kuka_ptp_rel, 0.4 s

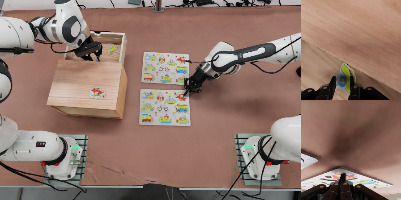R joints -33 60 57 -128 -6 142 69, 323 -153 17, -54 54 -64, -71 -70 1, 0. L joints 0 11 -15 -125 -7 125 144, 484 365 152, -20 -9 -98, -41 91 0, 30. Camera -52 39 1041, 31 2 -95, 0 -100 -2

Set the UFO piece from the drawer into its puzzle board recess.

L: PTP_REL {A1 -0.04, A2 0.65, A3 0.02, A4 -0.22, A5 0.13, A6 0.86, A7 -0.01}
L: GRIP(29.3)
